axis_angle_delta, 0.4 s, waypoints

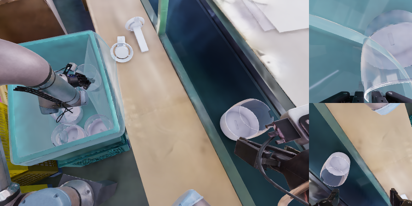R 256 -193 415, 48 -1 -88, -2 100 -2, 87. L 593 469 -133, 58 -46 -68, 59 81 -4, 8. Camera 150 31 740, 41 3 -91, 22 -97 6

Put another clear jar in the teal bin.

right gripper: 8.8
left position: 0.0 0.0 -0.4; rotation: 0.23 -0.76 0.61 0.1; gripper: 0.0
